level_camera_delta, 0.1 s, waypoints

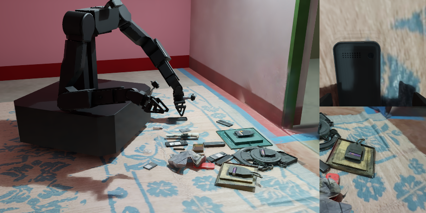R 20 576 1524, 88 35 -31, -22 -28 -93, 99. L 137 826 2145, 14 99 0, 9 -1 -100, 71. Camera 883, 0 34 94, 100 0 0

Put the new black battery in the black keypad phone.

R501498503 L500505511502499500501
